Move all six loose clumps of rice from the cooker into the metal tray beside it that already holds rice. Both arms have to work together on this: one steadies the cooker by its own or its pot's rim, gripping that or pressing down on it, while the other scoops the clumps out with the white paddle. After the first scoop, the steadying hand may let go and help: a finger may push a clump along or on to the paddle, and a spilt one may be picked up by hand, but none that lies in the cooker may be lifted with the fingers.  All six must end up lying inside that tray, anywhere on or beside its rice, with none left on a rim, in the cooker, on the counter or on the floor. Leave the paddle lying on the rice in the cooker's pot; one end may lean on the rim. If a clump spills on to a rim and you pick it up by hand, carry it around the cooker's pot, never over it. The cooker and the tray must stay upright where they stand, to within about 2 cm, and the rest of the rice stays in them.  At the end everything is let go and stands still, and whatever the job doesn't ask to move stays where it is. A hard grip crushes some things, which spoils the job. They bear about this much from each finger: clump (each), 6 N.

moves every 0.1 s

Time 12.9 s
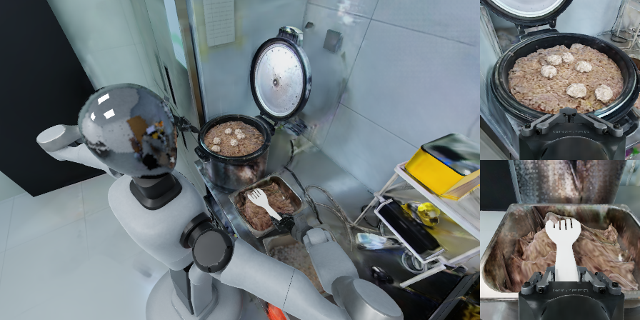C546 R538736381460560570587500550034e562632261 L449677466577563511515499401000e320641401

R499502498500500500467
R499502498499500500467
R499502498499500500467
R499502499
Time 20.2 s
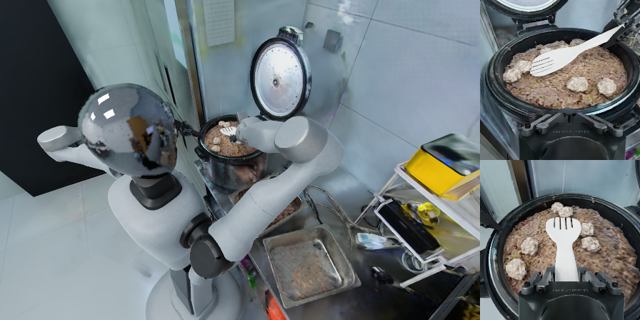C546 R492677451480573565595500530034e537576329 L450684466578562511515500401000e320641400

Re508507500 L497506500
L497506499
L497506499
L497506500
L497506500
L497506499
L497506499
L497506500
L497506500
L497506499
R499501502500499499490 L497506499
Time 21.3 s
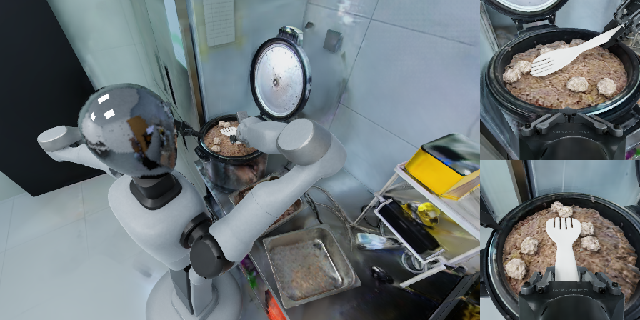C546 R492678452480574565595500530034e539578329 L450684466578562511515500401000e320641400

R499502504 L497506500
R497503504501499499490e508510505 L497506500
R497503504e511513504 L497506499
R496503503500499499490 L497506499
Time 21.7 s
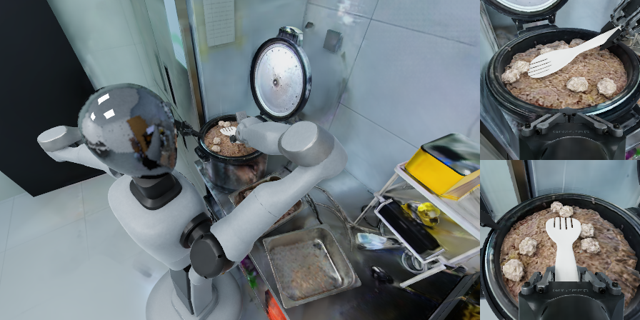C546 R492679453480573565595498531034e541581331 L450684466578562511515500401000e320641400

R497502504 L497506500
R498502505501499499490e506509504 L497506500
R498502503e510512503 L497506499
R497502502 L497506499
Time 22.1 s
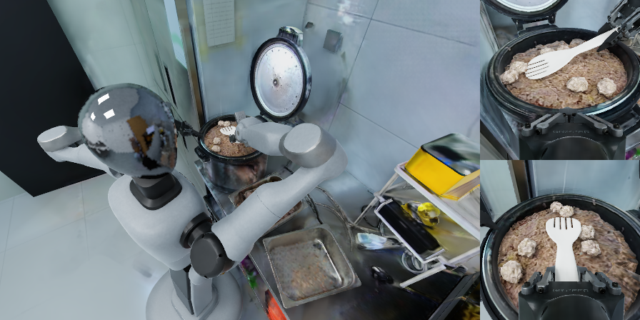C546 R491679455481573566595496532034e543584332 L450684466578562511515500401000e320641400

R497501503 L497506500
R498501505 L497506500
R497501505 L497506499
R496501505e505509505 L497506499
